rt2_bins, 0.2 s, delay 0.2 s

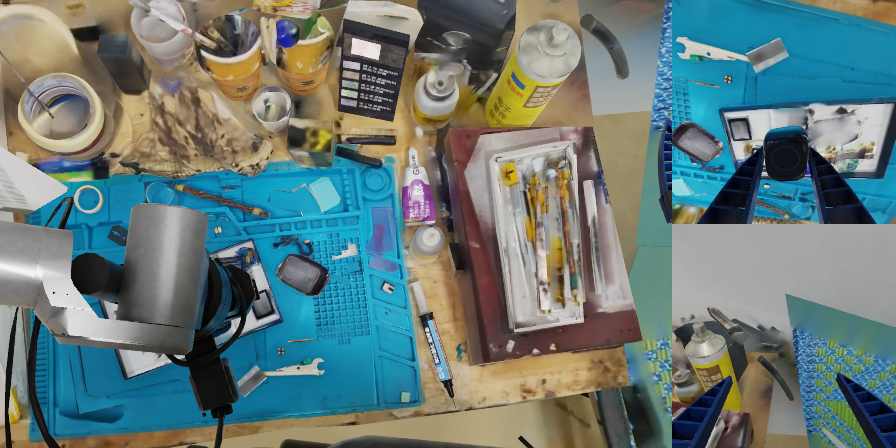R 439 -325 247, 94 25 -24, 26 -97 3, 102. L 228 181 56, 0 0 -100, -40 91 1, 41. Camera 159 28 1027, 19 2 -98, 9 -100 0

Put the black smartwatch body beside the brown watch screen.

0 128 128 128 128 128 128 0 125 109 129 127 128 204 168
